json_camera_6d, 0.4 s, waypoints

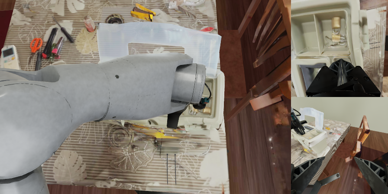R 445 105 562, -26 -54 80, 93 -38 4, 78. L 80 33 725, 8 25 97, -17 96 -23, 2. Camera 859, -6 -33 -94
{"right": {"position": [0.445, 0.105, 0.562], "rotation": [-0.279, -0.750, -0.599, 0.925, -0.377, 0.042], "gripper": 0.078}, "left": {"position": [0.080, 0.033, 0.725], "rotation": [0.982, 0.145, -0.117, -0.169, 0.958, -0.230], "gripper": 0.002}}

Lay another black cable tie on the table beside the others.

{"right": {"position": [0.445, 0.105, 0.562], "rotation": [-0.279, -0.750, -0.599, 0.925, -0.377, 0.042], "gripper": 0.078}, "left": {"position": [0.079, 0.031, 0.719], "rotation": [0.982, 0.147, -0.115, -0.170, 0.958, -0.233], "gripper": 0.000}}
